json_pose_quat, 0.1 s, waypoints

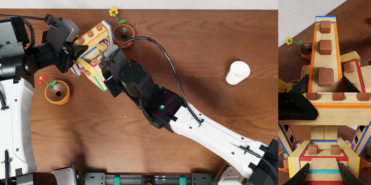R 332 128 288, 68 63 -37, 68 -73 1, 32. L 377 199 325, 59 -63 -51, -74 -68 -2, 31. Camera 24 31 901, 34 0 -94, 0 -100 0
{"right": {"position": [0.332, 0.128, 0.288], "rotation": [0.204, -0.769, -0.305, -0.524], "gripper": 0.032}, "left": {"position": [0.377, 0.199, 0.325], "rotation": [0.191, 0.793, -0.353, 0.457], "gripper": 0.031}}

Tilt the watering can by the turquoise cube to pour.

{"right": {"position": [0.332, 0.125, 0.286], "rotation": [0.200, -0.769, -0.299, -0.528], "gripper": 0.030}, "left": {"position": [0.373, 0.195, 0.322], "rotation": [0.208, 0.794, -0.350, 0.451], "gripper": 0.000}}
